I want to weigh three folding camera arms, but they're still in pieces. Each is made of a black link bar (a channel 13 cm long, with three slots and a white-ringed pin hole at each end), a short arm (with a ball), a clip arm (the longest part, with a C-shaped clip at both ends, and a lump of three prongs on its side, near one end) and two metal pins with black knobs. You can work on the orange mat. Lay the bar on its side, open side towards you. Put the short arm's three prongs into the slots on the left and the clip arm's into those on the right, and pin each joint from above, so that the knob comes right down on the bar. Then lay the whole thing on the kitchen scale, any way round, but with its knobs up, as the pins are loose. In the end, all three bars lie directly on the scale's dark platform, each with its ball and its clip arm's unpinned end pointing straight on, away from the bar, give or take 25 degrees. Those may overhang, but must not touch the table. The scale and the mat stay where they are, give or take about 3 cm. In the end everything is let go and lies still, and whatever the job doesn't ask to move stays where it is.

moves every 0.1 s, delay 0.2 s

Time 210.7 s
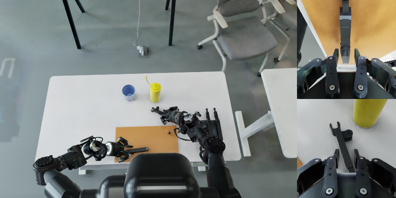C566 R517814366451574546568500573026e564728291 L473810308566574509487500599033e393723272

R500500501500500500489 L500501499500501501489
R500500501500500500489 L499501499499500501489
R500500500500500500489 L499501499499500501489
L500501499
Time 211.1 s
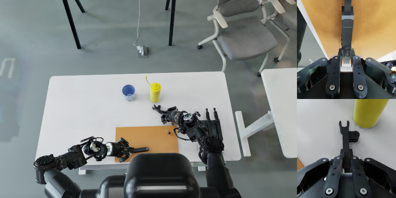C566 R517815366451574546568500573012e563728292 L474811308567574509487499599020e394722273

L500502499
L500502499
L500502499
L499502499
L499502499
L499502499
L499502499
L499502499
L499502499
R500490500 L499502499
R500480500 L499502499
R497463491501493500490 L499502499
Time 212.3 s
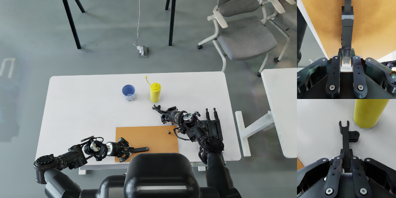C566 R517814366451574545568500573012e565727292 L474811308567574509487500599020e394723273

R493451480501487500490 L499502499
R491455463501481500490 L499502499
R491463451501478500490 L499502499
R495481442500476500490 L499502499
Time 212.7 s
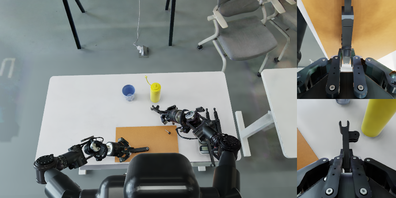C566 R514800359445574539558500581012e580720292 L474811308567574509487500599020e394723273

R498493439501474500490 L499502499
R501506436501474500490 L499502499
R501513437500474500490 L499502499
R501523438499475500490 L499502499
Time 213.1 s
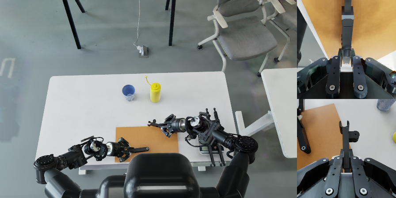C566 R512793335435574518525499597012e591713289 L474811308567574509487500599020e394723273

R500528441499477500490 L499502499
R496532451499482500490 L499502499
R492533463499486500490 L499502499
R490528481500492500490 L499502499
